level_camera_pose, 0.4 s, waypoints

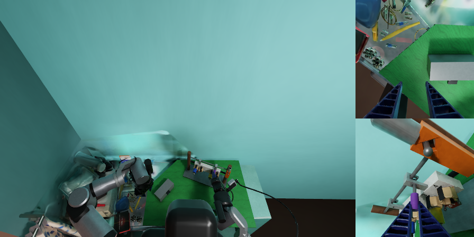R 214 1012 515, 0 21 98, 46 87 -19, 12. L -206 1045 409, -3 100 2, 65 0 76, 40. Camera 1267, -1 71 71, 100 2 0
R553753379500521598546587481012 L449761352497600502565500576040

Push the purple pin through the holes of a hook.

R555753382500521598547586481000 L448761352497600502565500576040
